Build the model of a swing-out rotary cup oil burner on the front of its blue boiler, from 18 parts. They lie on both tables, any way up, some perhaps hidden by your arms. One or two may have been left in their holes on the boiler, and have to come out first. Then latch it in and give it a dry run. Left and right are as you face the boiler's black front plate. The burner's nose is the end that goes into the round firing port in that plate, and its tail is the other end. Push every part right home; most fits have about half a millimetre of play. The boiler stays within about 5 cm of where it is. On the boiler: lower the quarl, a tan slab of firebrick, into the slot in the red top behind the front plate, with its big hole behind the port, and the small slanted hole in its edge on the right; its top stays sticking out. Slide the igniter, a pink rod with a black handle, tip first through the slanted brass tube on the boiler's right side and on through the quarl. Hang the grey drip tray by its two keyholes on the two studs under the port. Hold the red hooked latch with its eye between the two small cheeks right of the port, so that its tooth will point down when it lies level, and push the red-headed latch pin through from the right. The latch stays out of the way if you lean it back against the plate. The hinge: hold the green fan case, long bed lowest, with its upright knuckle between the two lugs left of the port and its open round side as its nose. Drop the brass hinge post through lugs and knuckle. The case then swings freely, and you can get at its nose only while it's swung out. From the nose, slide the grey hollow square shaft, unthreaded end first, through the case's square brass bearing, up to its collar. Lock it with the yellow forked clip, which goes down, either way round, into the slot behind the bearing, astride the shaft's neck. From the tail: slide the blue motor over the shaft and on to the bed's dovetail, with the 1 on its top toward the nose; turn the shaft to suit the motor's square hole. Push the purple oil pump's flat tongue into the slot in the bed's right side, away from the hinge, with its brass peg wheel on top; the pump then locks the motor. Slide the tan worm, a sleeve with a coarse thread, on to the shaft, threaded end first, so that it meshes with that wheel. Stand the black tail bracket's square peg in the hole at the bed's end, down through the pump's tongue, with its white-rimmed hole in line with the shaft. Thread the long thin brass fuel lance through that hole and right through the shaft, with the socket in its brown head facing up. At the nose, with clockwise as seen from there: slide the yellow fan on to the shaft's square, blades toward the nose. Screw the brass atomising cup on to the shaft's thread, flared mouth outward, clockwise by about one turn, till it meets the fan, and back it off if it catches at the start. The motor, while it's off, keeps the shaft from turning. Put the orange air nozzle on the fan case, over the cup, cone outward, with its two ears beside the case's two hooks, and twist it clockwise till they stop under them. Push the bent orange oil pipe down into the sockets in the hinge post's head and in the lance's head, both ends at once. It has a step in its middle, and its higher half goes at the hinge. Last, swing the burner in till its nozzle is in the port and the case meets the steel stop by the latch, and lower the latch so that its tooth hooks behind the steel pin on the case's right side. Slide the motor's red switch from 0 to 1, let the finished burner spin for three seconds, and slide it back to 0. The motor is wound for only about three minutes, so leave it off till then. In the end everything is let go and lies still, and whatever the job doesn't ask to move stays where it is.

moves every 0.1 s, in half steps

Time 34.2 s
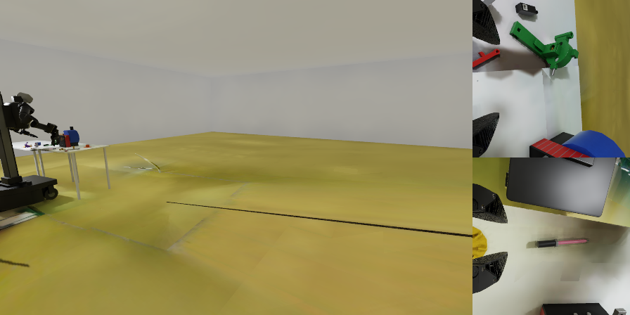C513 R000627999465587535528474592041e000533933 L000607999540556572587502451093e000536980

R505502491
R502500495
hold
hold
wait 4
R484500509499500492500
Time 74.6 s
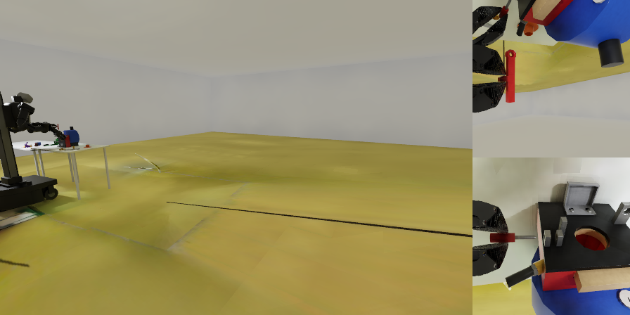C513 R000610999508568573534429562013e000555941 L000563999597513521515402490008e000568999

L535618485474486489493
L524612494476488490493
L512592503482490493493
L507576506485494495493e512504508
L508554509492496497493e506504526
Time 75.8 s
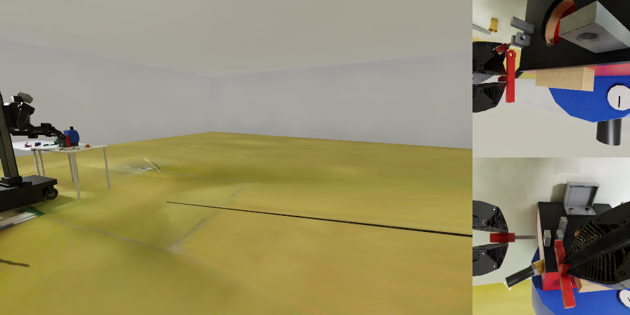C513 R000610999508568573534429562013e000555941 L000592999595509530506401510008e000570999

L507520501501498502493
L505516502
L504508500e498500520
L503506503e494500526
L503510501
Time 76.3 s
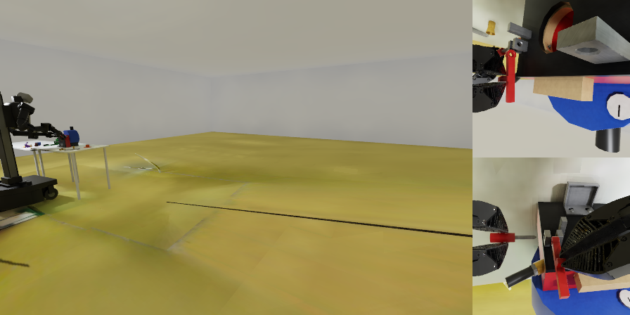C513 R000610999508568573534429562014e000555941 L000595999595509531506401510008e000570999

L503510501
L502510504
L501510502
L503510503e499500522
L504512505e500500526
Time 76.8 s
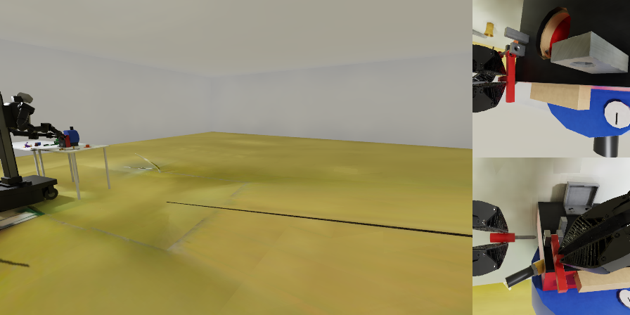C513 R000610999508568573534429562014e000555941 L000597999595509531506401510008e000570999

L504514505
L503510503
L503506501
hold
hold
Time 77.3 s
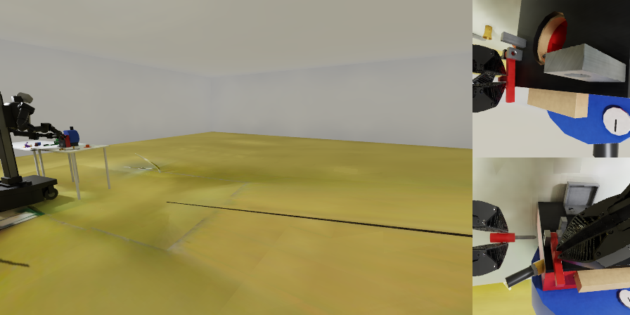C513 R000610999508568573534429562014e000555941 L000599999595509531507401510008e000570999

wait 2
R500498500502494504490
R500498500502490506490
R500500504
R486502508
R483500507
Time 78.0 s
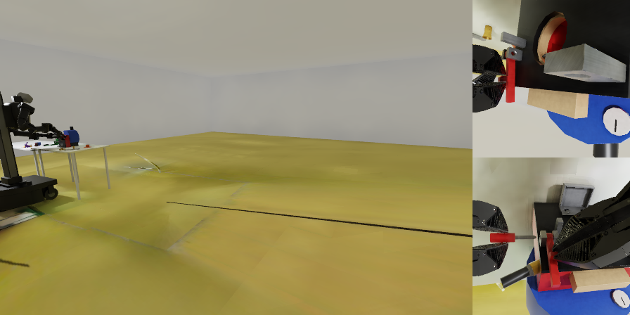C513 R000610999503567574533430563014e000554942 L000599999595509531507401510008e000570999

R489498505
R493498505
R492498506
R489498505
R489496505
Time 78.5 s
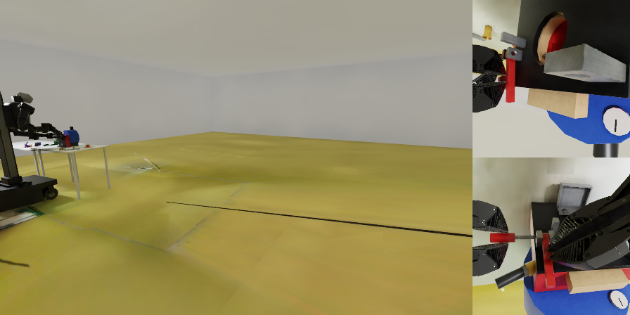C513 R000610999504568574533430563014e000555943 L000599999595509531507401510008e000570999

R485496506
R482496508
R480496509
R475496508
R473494509
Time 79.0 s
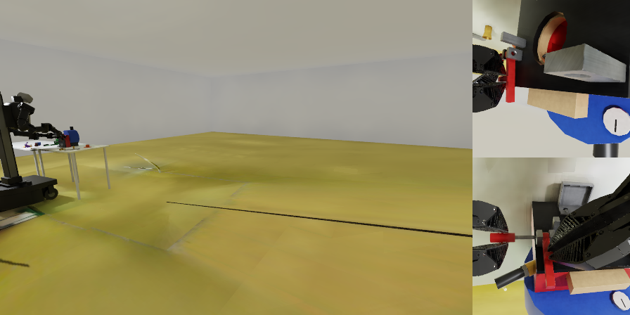C513 R000610999506568573533430563014e000556943 L000599999595509531507401510008e000570999

R470494511
R466494512503496503490
R467494510503494503490
R466494508502494506490
R466492508502494506490
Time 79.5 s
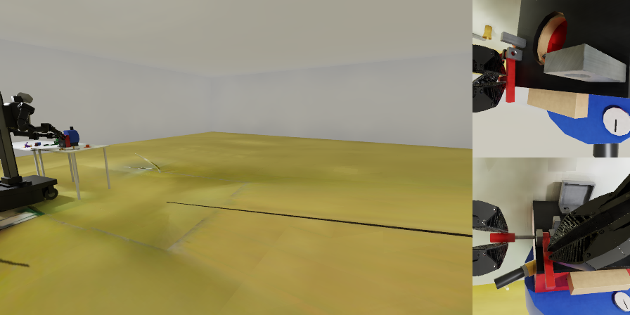C513 R000611999508568573533429562014e000556944 L000599999595509531507401510008e000570999

R466492508502492506490
R467492510502492506490
R467492510502492506490
R466492508504494505490
R466494508504494505490
R466494508504492505490
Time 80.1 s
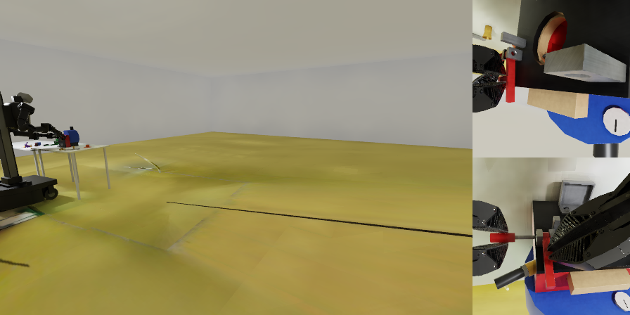C513 R000611999508568573534429562013e000556944 L000599999595509531507401510008e000570999

R467492510502492506490
R466492508502492506490
R466492508502494506490
R466492508504494505490
R466492508504492505490
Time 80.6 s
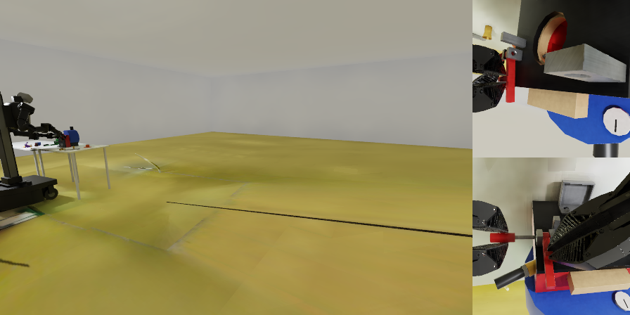C513 R000611999508568573534429562013e000556944 L000599999595509531507401510008e000570999

R467492510502492504490
R466492508502492504490
R466492508504494505490
R466494508504494505490
R466494508502492506490
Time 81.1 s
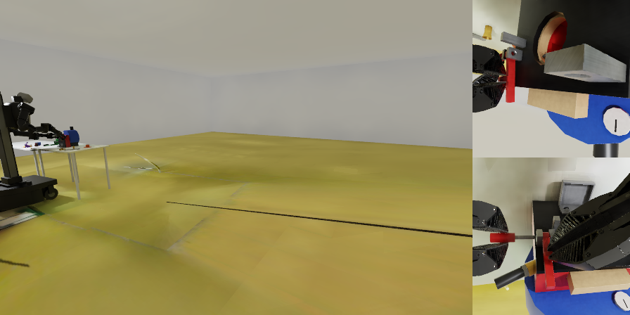C513 R000611999508568573534429562013e000556944 L000599999595509531507401510008e000570999

R466492508502492506490
R467492510502492506490
R466494508502494506490
R466492508504494505490
R466492508504492505490
R466492508502492504490
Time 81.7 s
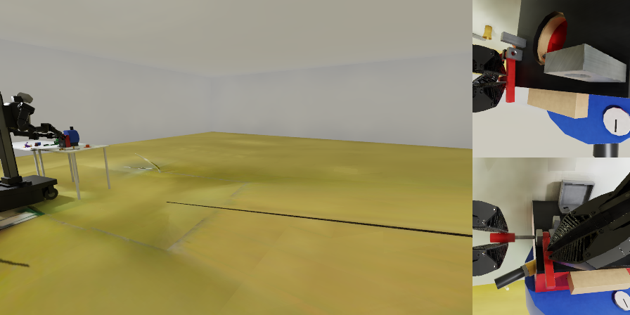C513 R000611999507568573534429562013e000556944 L000599999595509531507401510008e000570999

R467494510502492504490
R467494510502494506490
R476494504502494506490
R482494499504494505490
R486492497503492503490
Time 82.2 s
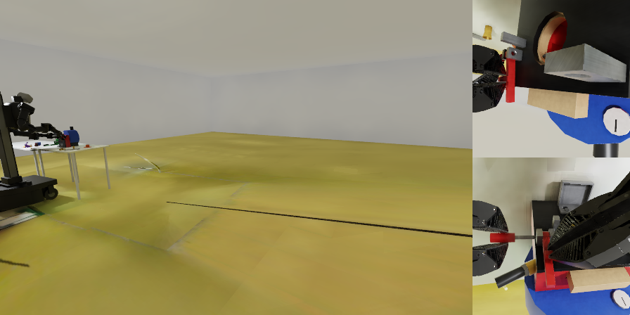C513 R000610999506567574534429562013e000556943 L000599999595509531507401510008e000570999

R492496497502494504490
R495496498
R500498496
R506498493
R510500493
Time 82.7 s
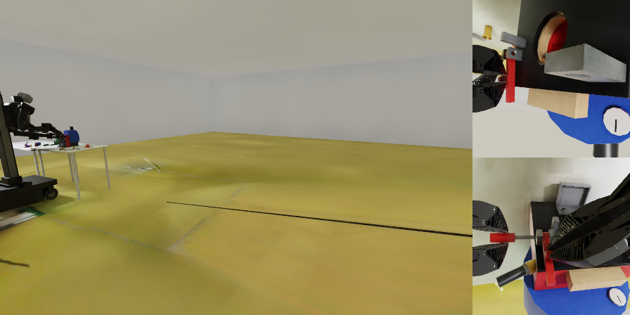C513 R000610999503567574533429562014e000555942 L000599999595509531507401510008e000570999

R507500495
hold
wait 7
R497500503
R493500505
R492500506
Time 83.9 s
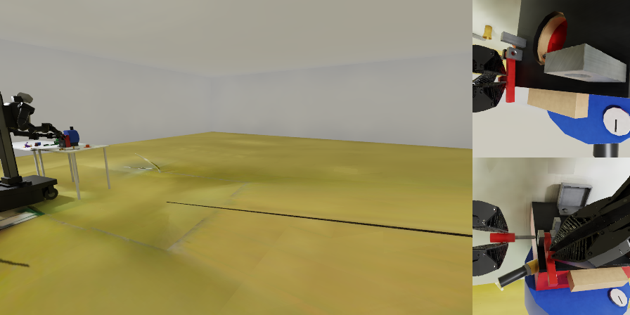C513 R000610999503567574533429562014e000554942 L000599999595509531507401510008e000570999

R491500504
R491500504
R492500506
R492500506
R490500507
